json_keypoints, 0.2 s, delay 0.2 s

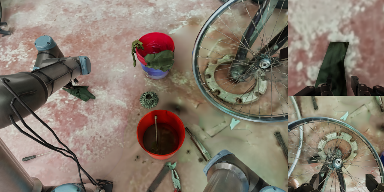R 373 -377 432, 48 -2 -88, 3 100 -1, 88. L 566 477 38, 0 0 -100, 98 -20 0, 41. Camera 5 15 882, 49 8 -87, 2 -100 -8
{"right": {"points": [315.3, -374.4, 537.1, 371.4, -430.4, 432.2, 374.7, -322.9, 431.7]}, "left": {"points": [565.7, 477.6, 157.8, 595.6, 471.4, 37.8, 536.2, 483.6, 37.7]}}

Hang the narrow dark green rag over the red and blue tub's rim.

{"left": {"points": [565.9, 477.6, 151.9, 595.5, 471.3, 31.8, 535.5, 483.6, 32.0]}}
